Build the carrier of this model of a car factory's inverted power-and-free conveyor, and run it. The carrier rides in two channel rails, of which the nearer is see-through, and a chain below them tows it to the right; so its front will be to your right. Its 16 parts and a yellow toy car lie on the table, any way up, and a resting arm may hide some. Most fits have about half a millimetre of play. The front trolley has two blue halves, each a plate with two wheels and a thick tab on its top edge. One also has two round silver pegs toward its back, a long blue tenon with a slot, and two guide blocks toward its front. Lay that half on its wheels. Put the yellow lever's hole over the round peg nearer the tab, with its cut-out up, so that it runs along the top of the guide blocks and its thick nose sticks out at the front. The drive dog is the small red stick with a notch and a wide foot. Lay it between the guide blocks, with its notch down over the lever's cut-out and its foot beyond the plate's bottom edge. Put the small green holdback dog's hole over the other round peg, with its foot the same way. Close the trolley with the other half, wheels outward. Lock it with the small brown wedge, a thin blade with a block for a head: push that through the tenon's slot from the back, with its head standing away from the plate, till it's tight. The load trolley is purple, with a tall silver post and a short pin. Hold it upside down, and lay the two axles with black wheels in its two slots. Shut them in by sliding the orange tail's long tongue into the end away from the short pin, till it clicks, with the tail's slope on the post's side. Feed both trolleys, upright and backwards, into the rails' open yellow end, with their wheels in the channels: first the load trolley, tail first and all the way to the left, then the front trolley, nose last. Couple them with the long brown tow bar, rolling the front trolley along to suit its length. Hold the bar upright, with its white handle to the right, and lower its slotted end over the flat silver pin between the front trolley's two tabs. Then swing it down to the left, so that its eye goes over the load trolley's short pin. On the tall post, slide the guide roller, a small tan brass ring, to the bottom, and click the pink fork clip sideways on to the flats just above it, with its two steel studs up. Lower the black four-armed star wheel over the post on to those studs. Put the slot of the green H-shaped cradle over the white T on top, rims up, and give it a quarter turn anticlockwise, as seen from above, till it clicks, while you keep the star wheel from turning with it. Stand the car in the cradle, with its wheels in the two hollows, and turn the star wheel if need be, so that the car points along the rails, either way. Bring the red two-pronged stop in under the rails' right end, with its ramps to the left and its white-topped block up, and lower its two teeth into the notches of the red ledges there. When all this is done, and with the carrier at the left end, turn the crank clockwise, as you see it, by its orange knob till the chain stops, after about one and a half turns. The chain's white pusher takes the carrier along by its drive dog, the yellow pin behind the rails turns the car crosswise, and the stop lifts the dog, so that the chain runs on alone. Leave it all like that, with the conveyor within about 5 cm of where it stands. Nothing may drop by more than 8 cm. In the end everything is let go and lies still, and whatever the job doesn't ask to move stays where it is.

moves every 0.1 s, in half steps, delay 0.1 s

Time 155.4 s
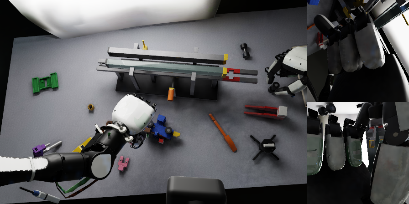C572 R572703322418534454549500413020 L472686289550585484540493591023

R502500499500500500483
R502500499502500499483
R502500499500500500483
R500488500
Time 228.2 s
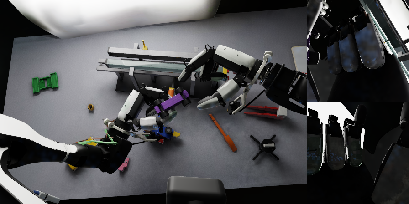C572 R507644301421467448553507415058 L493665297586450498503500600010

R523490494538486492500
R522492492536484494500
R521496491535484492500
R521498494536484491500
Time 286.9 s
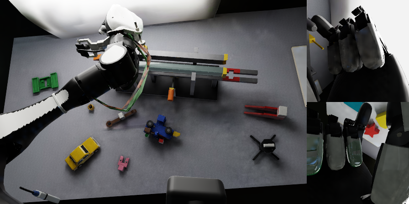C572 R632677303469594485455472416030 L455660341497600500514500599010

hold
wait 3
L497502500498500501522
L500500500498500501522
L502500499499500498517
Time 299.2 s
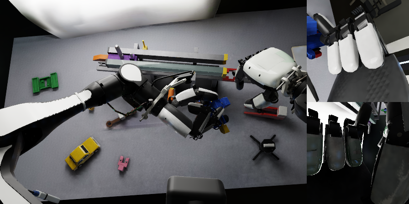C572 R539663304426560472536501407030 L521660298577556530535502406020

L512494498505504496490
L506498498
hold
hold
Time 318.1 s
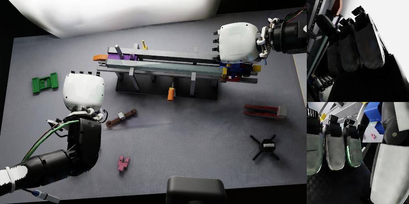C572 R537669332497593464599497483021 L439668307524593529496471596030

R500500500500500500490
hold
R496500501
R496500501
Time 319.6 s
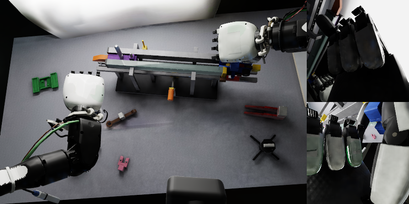C572 R537669333497593463598496483021 L439668307524593529496471596030

hold
R510502497
R525504495
R533502493
R539502494
R527500496
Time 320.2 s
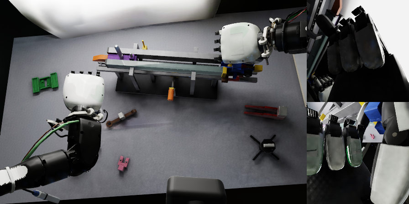C572 R540670332497593464599496484021 L439668307524593529496471596030

R525500495
R523500497
R525500495
R520502499
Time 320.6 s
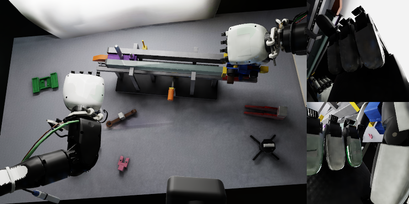C572 R543670331498593463599496484021 L439668307524593529496471596030

R519500498
R519500498
R520500496
R522500498
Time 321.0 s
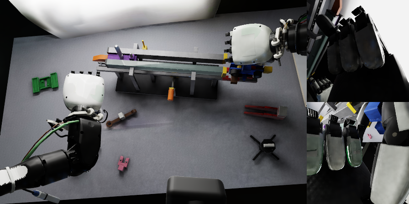C572 R546670331498593463599496484021 L439668307524593529496471596030

R516500497
R512500498
R506500498
R504500499
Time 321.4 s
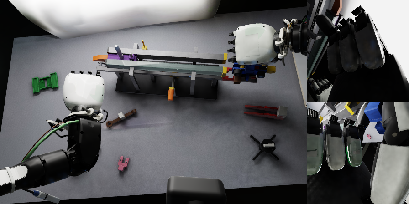C572 R547670331498593463599496483021 L439668307524593529496471596030

R504500499
R504500499
R504500499
hold
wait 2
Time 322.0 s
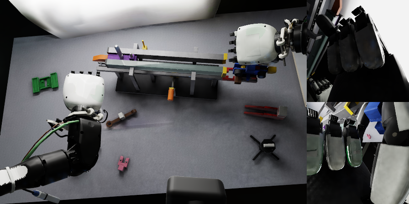C572 R548670331498593463598496483021 L439668307524593529496471596030

hold
hold
R501498502503496503490
R503498503507494505490
R504500502505496503490
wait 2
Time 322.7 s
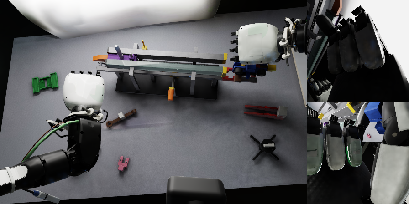C572 R548669332496594466599499486021 L439668307524593529496471596030

hold
hold
hold
hold
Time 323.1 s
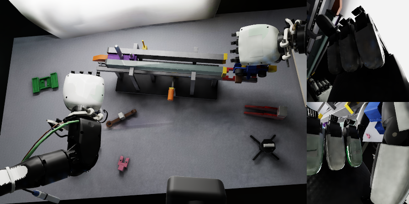C572 R548670331497594466599499486021 L439668307524593529496471596030

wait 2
R496498501
R493496501
R493496501
R496498501
hold
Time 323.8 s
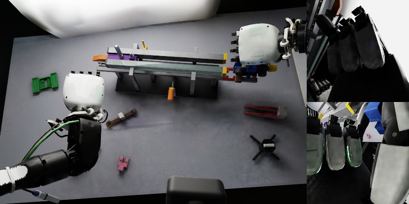C572 R548669332497594466599499486021 L439668307524593529496471596030

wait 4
R494500502497500500490
R487500503
R487500503
R487500503
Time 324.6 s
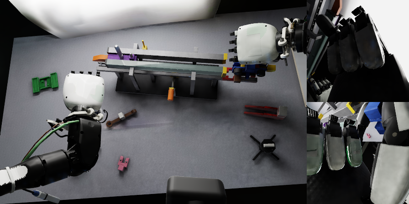C572 R546669332497594465599498486021 L439668307524593529496471596030

R487500500
R484500500
R484500500
R483500501
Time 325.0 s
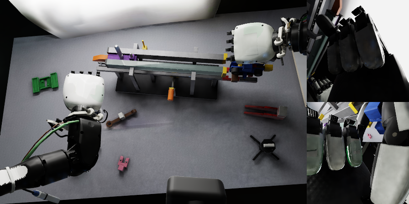C572 R545670332497594465599498486021 L439668307524593529496471596030

R483500501
R483500501
R489500499
R488500502
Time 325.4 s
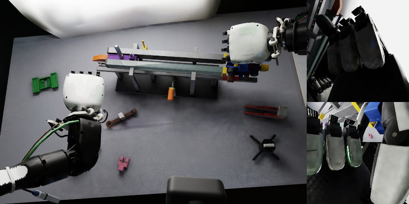C572 R542670332497594465599498486021 L439668307524593529496471596030

R488498502
R484498503
R488498502
R487500500
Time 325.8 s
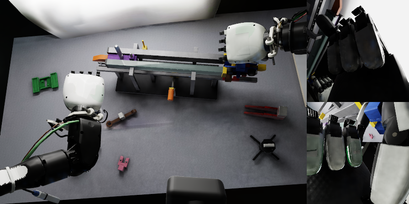C572 R540669333497594465599498486021 L439668307524593529496471596030

R486500501
R483500501
R488500502
R487498503
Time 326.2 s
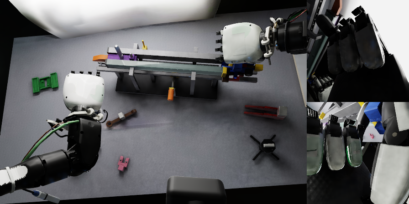C572 R539670333497594465599498486021 L439668307524593529496471596030

R486498501
R483500501
R486500501
R481500502
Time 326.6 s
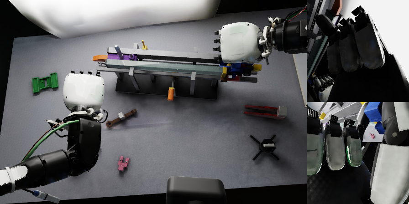C572 R538670333497593464599498485021 L439668307524593529496471596030

R476500502
R471500503
R471500503
R467500504
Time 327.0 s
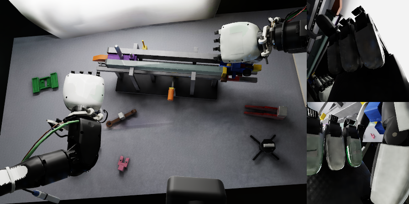C572 R538670333497593464599497484021 L439668307524593529496471596030

R461500503
R500500500500500500490
hold
R496500501
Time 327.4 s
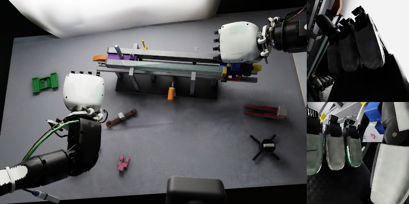C572 R538670333497593463599497484021 L439668307524593529496471596030

R496500501
R491500502
R486500501
R481500502
R478500502
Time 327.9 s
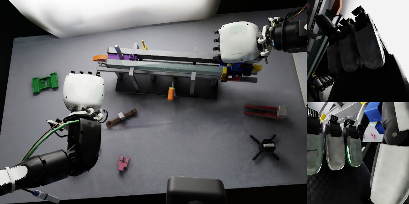C572 R538670333497593463599497483021 L439668307524593529496471596030

R474500503
R470500504
R465500505503496503490
R460500504503494503490
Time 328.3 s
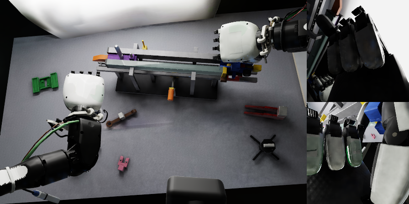C572 R538669333497593463598496483021 L439668307524593529496471596030

R455500505503494503490
R500500500500500500490
R500500500
R496500501
